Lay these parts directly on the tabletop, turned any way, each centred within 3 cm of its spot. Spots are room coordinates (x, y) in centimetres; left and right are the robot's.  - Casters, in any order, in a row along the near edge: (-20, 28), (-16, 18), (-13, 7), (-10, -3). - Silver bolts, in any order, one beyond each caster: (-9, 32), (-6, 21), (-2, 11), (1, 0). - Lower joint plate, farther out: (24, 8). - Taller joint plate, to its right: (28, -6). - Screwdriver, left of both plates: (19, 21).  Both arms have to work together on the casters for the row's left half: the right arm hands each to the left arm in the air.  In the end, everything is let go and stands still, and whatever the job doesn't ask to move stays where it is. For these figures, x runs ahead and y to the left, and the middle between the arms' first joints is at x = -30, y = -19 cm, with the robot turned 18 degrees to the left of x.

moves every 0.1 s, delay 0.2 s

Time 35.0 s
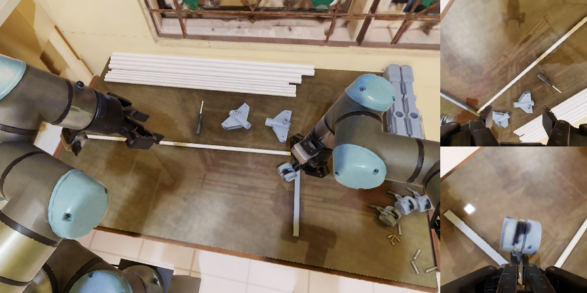C563 R534671320470595495451489586007 L453627328539589525448499585065

R422497506495522508493 L534549489499534501500
R422497506495520507493 L531544491499527501500
R429496506497514505493 L521531493499516500500
R436496506498510504493 L515522495500511500500
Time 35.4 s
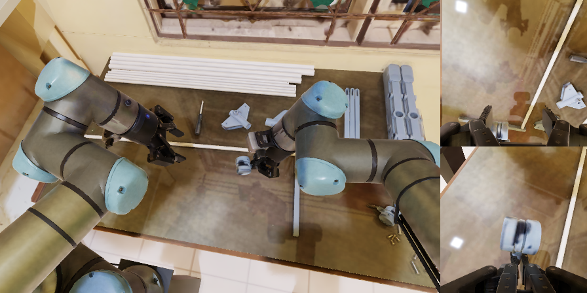C563 R506669322459591500481491598007 L466645324544590504493500600065

R455497504499504502493 L506509497500504500500
R469498503 L503504499
R487498502
R494499502
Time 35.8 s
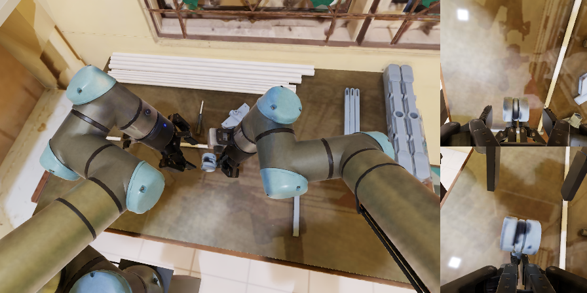C563 R484668323455589502493494600007 L471652323544590498506500600065

hold
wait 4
L504508499
L508515499
L511523498
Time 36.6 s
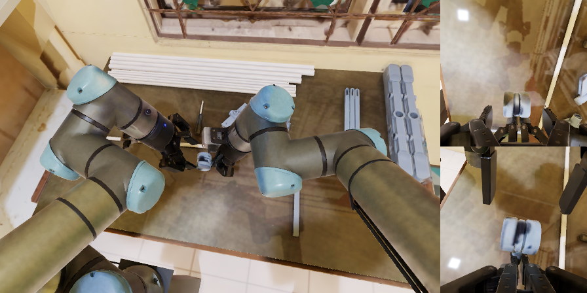C563 R482668324455589502493494600007 L471652323544590498505500600065

L512525498
L510521498
L507515499
L504509499
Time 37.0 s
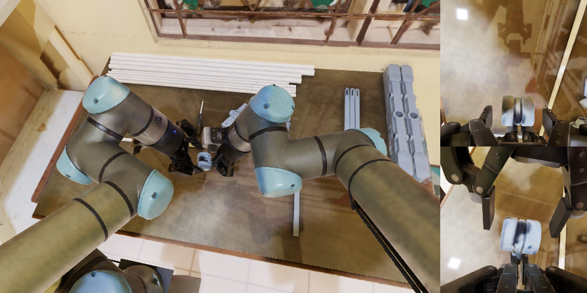C563 R482668324455589502493494600007 L475660322544590498506500600065

L502507499
L501503499500500500460
L500502500500500500460
L500501500500500500460
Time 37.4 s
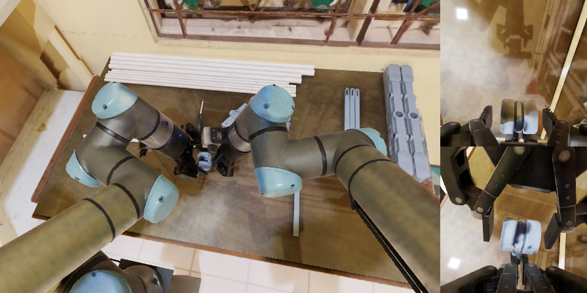C563 R482668324455589502493494600007 L477663322544590498506500600065

L500501500500500500460
L500501499500500500460
L500501499500500500460
R500500500500500500517 L500500499500500500460
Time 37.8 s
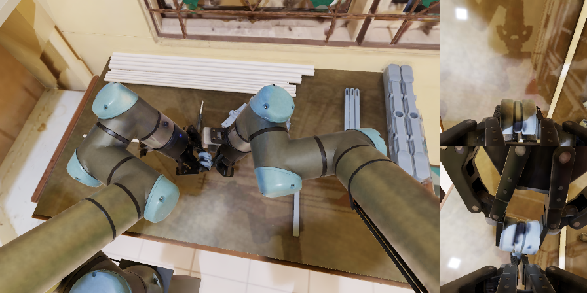C563 R482668324455589502493494600007 L477663322544590498506500600040

R499499500500500500517
R499499500500500500517
R500500499500500500508
hold
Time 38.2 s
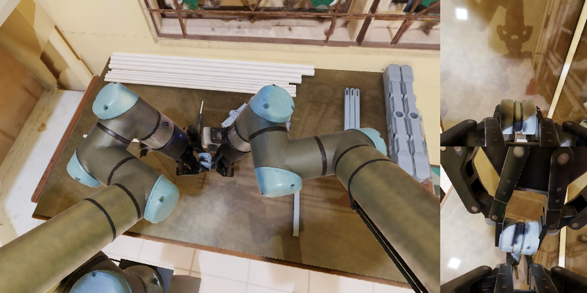C563 R482668324455589502493494600016 L477663322544590498506500600040

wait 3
R508498500 L492499500
R515496500 L485497500
R532495497501496500500 L467497498499501498490
R545496493502491499500 L455498495499501495490
